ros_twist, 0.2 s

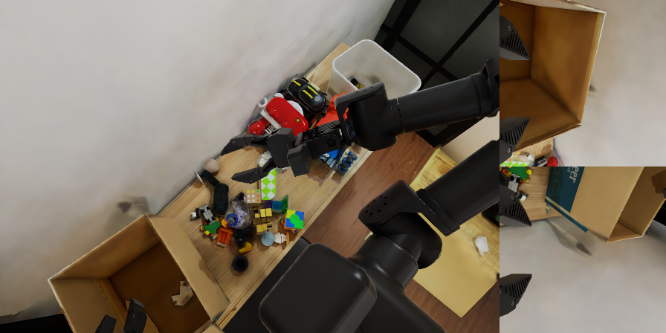R 382 -129 304, 57 68 -46, 78 -27 57, 62. L 316 254 319, 62 -49 -61, -29 -87 40, 71. Camera 168 32 966, 25 -27 -93, -74 -67 0

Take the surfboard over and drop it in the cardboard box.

right_twist: {linear: {x: 0.003, y: 0.000, z: 0.003}, angular: {x: 0.00, y: 0.00, z: 0.00}}
right_gripper: {position: 0.062}
left_twist: {linear: {x: 0.003, y: 0.009, z: 0.084}, angular: {x: 0.02, y: 0.01, z: -0.03}}
left_gripper: {position: 0.093}
